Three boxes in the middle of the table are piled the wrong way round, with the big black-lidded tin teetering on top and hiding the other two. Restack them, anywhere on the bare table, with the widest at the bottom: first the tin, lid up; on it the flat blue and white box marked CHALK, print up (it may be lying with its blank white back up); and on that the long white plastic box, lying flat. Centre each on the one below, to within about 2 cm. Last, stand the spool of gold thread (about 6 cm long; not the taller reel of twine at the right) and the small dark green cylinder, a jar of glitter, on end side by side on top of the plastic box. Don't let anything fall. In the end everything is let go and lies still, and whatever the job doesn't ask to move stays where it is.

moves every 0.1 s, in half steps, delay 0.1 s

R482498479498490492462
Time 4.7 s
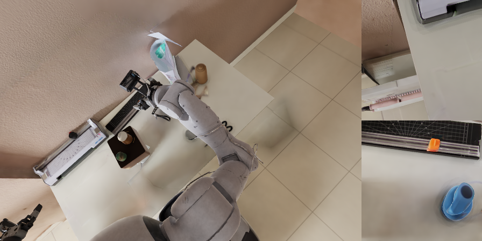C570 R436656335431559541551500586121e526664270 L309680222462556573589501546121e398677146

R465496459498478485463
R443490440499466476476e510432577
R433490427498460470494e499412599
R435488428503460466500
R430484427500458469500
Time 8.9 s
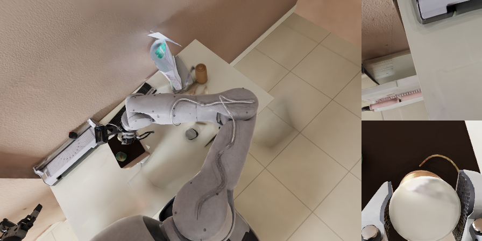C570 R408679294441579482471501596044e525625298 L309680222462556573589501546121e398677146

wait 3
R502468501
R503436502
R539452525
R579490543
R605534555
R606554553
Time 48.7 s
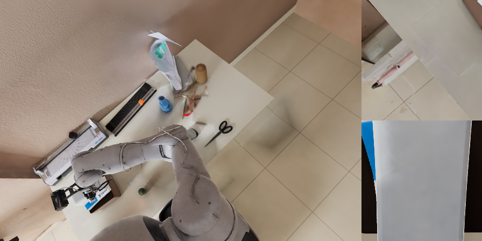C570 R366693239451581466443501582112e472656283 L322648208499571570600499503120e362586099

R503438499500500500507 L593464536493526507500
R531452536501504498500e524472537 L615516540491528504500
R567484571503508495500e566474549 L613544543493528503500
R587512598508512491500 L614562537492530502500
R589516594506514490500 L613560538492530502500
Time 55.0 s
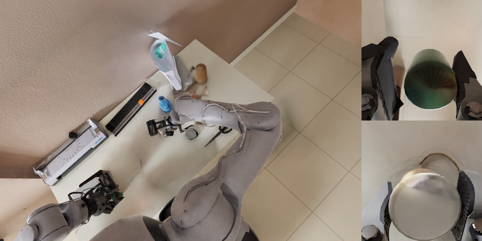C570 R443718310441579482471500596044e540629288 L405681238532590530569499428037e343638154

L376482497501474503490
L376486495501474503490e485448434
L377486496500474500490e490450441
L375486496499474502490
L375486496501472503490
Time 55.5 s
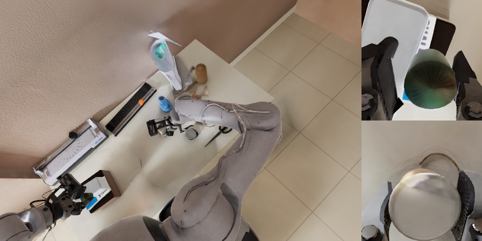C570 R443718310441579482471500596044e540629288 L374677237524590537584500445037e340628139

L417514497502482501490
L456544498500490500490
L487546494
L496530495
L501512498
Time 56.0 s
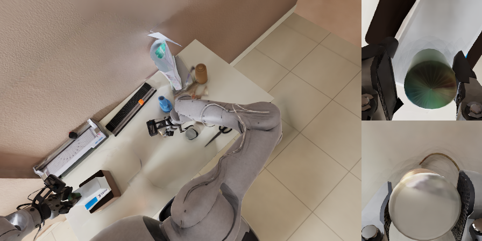C570 R443718310441579482471500596044e540629288 L362684237520590539588501453037e340626134

L501504498
hold
hold
R498470499 L500500500500500500540
R498438499 L500500500500500500540
R469416478 L500500500500500500540
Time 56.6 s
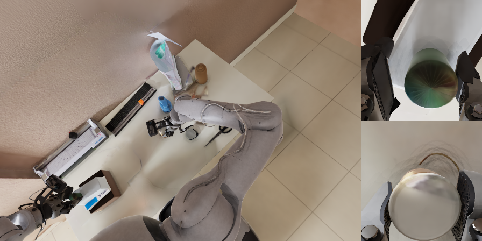C570 R443713309442579481471501596044e540628288 L362685237520590539588500453063e340626134

R445414456502498501490 L500500500500500500540
R420428428501494503490 L500472500500500500540
R411444424501494503490 L498444499500500500530
R405448411500494504490 L459438483507492500514
R404448413500494504490 L421448464512484500500
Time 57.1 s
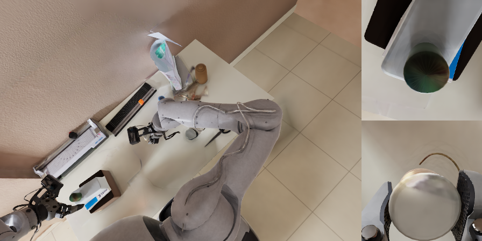C570 R426698294443580482470501596044e536630290 L361676236521589541589500454120e341623131

R405448411500492504490 L400462449510478499500
R402446412500494504490e423568513 L401470447511478498500
R403446410500494504490e409570509 L399474443511478498500
R402448407497494505490 L399474443511478498500
R404448408498494503490 L414478453508480498500
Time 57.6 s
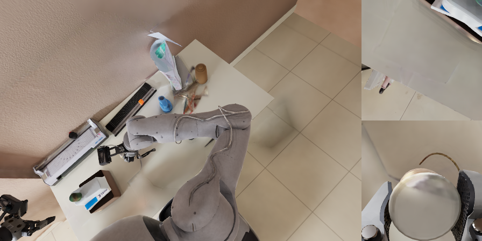C570 R403688273444580480468501595044e516644293 L336668223515583554596502470120e346611114

R404448408500494504490 L432482462507484500500
R405448411500494504490 L465490480504492500500
R406448410500494504490 L485498490
R406448412501494503490
R407450411501492503490
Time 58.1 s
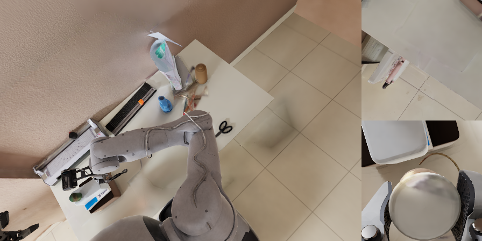C570 R381676251444580478465501594044e489650292 L328666218511581557597503477120e349606109

R430486434501494503490
R459524457e459494490
R485538483e492492502
R497528498
R498512503
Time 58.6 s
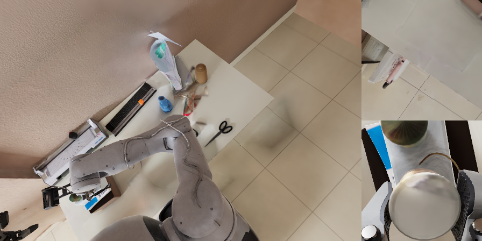C570 R371679241444579476462501593044e475650289 L327666218511581557597503477120e349606109

R500504504
R499500502
hold
R499500502500500500540
R499500502500500500540
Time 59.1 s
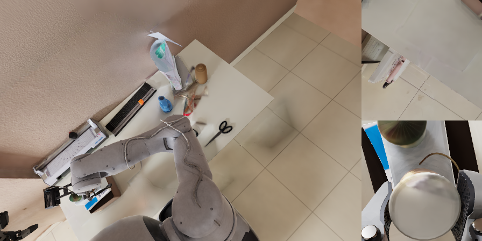C570 R371680242444579477462501593050e475649289 L327665218511581557597503477120e349606109

R500500500500500500540
R500500500500500500540
R500470500500500500536e494476513
R501440503500500500522e487462520
R516424541501500503508
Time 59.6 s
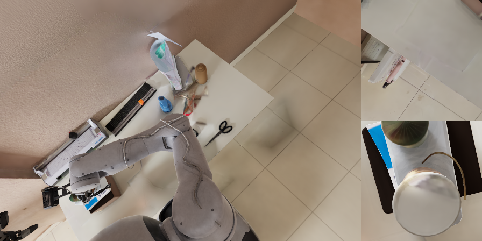C570 R371675242445580476462502593118e476646292 L327665218511581557597503477120e349606109

R535428576
R543438603
R547446608e572450539
R549448609e575446535
R550448615
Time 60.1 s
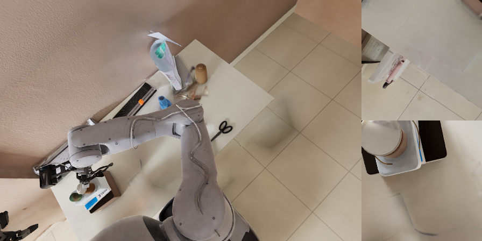C570 R382659263444579474461502592119e487637299 L327665218511581557597503477120e349606109

R542456595
R533464578
R518480542e526474507
R505492518e513480506
hold
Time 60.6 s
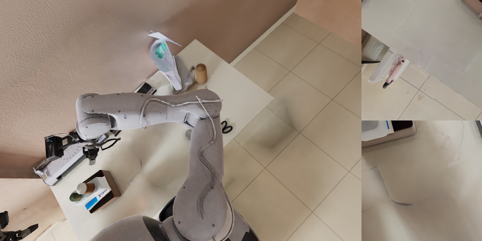C570 R389652278444579476463501593119e497630302 L327665218511581557597503477120e349606109

hold
hold
hold
hold
hold
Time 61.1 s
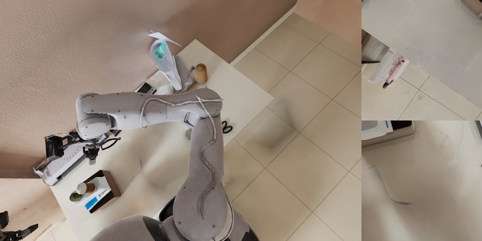C570 R389652278444579476463501593119e498629302 L327665218511581557597503477120e349606109

hold
hold
hold
hold
hold
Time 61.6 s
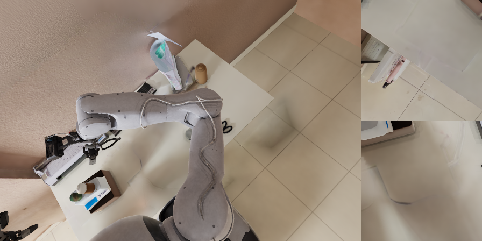C570 R389652278444579476463501593119e498629302 L327665218511581557597503477120e349606109

hold
hold
hold
hold
hold
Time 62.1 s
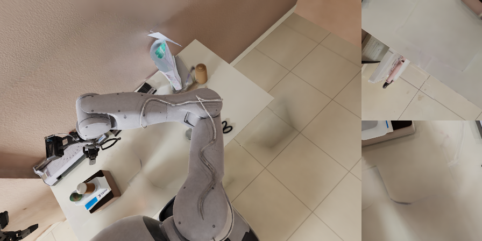C570 R389652278444579476463501593119e498629302 L327665218511581557597503477120e349606109

done
